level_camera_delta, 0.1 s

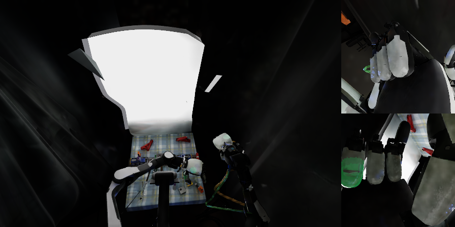R 271 935 475, -34 94 -6, 20 0 -98, 30, tips 53 106 65, 60 52 70, 27 85 -6, 44 78 -15, 57 75 -29. L 130 1083 361, 18 62 -76, 96 -27 0, 68, tips 35 -119 75, 40 -27 83, 19 -77 4, 34 -75 -9, 48 -74 -22. Camera 1183, -2 77 64, 100 3 0

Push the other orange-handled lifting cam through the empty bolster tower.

R500500500500500500506t500499500i500500500 L506500495512515498497
